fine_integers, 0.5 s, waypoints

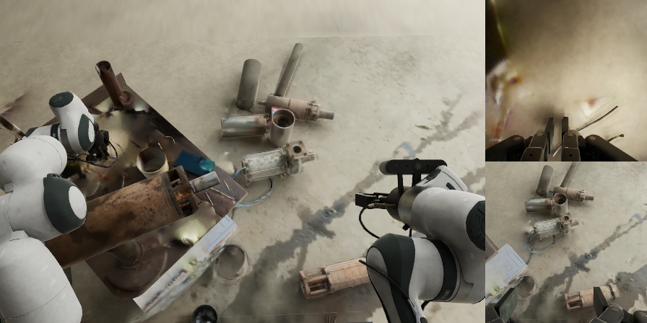R 348 -364 390, 47 1 -88, -2 -100 -2, 89. L 678 477 15, 0 0 -100, 96 -29 0, 14. Camera 71 -13 1158, 44 -3 -90, -3 -100 1
34770,-36380,39042,-30302,362,-7500,8869,67836,47690,1547,25203,18716,-47,1399

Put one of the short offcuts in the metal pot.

34770,-36381,39045,-30302,362,-7500,8867,68643,47695,2208,25262,18695,-33,1354
